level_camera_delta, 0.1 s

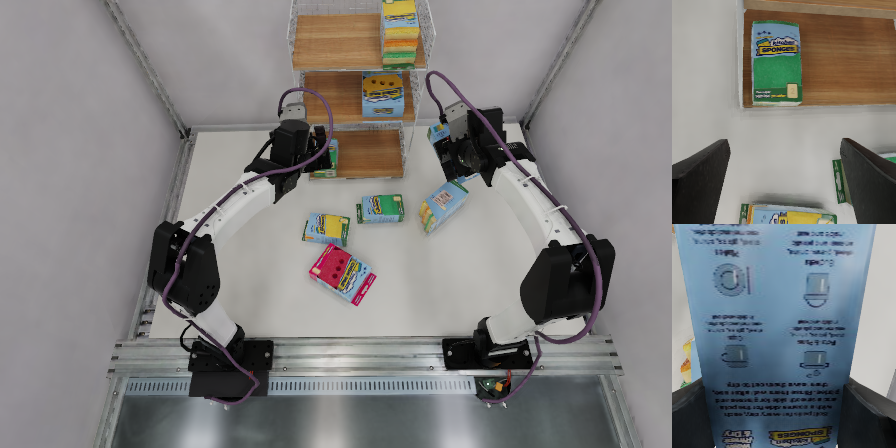R 277 724 574, -5 70 72, 91 -26 32, 68. L -94 724 610, 14 49 86, 98 -19 -5, 77. Camera 939, -3 87 49, 100 4 0

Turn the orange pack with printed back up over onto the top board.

R501464490524494492460 L499484453472512489501
